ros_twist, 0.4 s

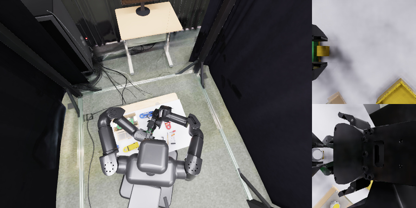R 277 45 103, -62 22 -76, 34 94 0, 22. L 242 58 56, 20 -7 -98, 34 94 1, 35. Camera 66 -6 1294, 38 2 -92, 8 -100 2

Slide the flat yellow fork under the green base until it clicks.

right_twist: {linear: {x: 0.000, y: 0.001, z: -0.004}, angular: {x: 0.00, y: 0.00, z: 0.00}}
right_gripper: {position: 0.000}
left_twist: {linear: {x: -0.009, y: 0.003, z: 0.033}, angular: {x: 0.00, y: 0.00, z: 0.00}}
left_gripper: {position: 0.036}
